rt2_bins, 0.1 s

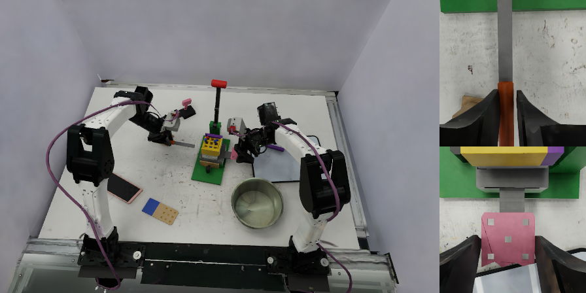R 361 -115 91, 11 71 -70, 99 -16 -1, 54. L 407 153 87, -6 -69 -72, -98 16 -8, 16. Camera -152 -48 935, 54 1 -84, 3 -100 1

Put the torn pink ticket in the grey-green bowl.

0 124 126 136 128 127 129 217 128 128 128 128 128 128 255
